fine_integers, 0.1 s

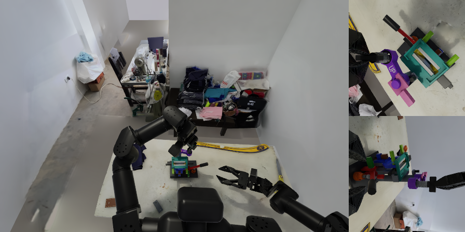R 348 -172 168, 35 89 -28, 93 -37 -1, 44. L 454 2 273, 22 -15 -96, 62 78 2, 10. Camera -62 75 1182, 63 3 -77, 7 -100 1
34783,-17228,16799,-17270,-11597,-12898,4351,45412,151,27336,9541,27110,-1003,987

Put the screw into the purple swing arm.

34773,-17217,16796,-17270,-11601,-12903,4356,45414,38,27193,9503,27091,-997,0
